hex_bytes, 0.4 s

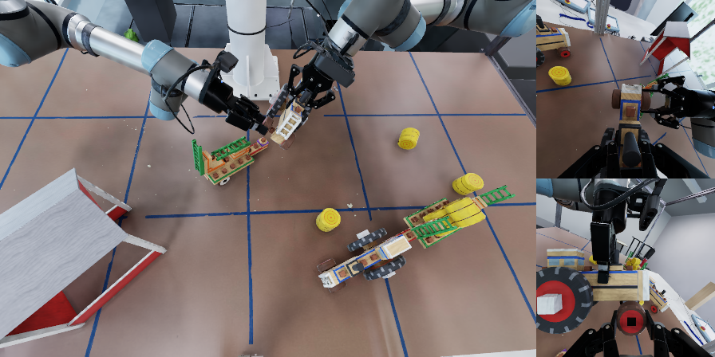R 15 474 376, 86 37 -34, -16 -46 -88, 52. L 95 464 433, -47 85 -25, -87 -40 29, 32. Camera 700, 4 90 42, 100 -5 0

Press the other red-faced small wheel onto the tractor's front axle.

7FC80481E80080080084F800800800800800800BE7
